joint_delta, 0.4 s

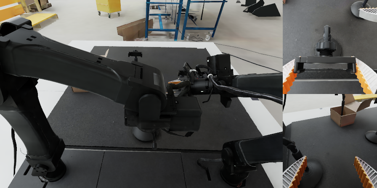R joints 14 66 30 -2 -54 -31, 258 -101 192, 33 87 -36, 93 -36 -2, 73. L joints -88 95 75 -70 -46 -90, 123 -11 200, 71 0 -71, 0 -100 0, 73. Camera -207 -4 561, 76 2 -65, 2 -100 0

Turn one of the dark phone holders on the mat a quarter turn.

R500500500500500500499 L499496573417496493485
